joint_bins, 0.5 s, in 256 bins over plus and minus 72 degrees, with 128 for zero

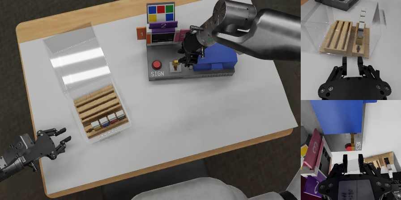R joints 106 47 -118 -95 -122 -41 -44, 446 -160 132, 9 33 -94, -97 25 0, 22. L joints -83 80 135 -93 -63 -38 -40, 324 235 66, 30 -89 -34, -95 -32 0, 22. Camera 116 32 1058, 24 -7 -97, -27 -96 0

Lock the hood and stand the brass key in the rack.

126 125 128 131 127 131 127 79 128 128 128 128 128 128 128 82
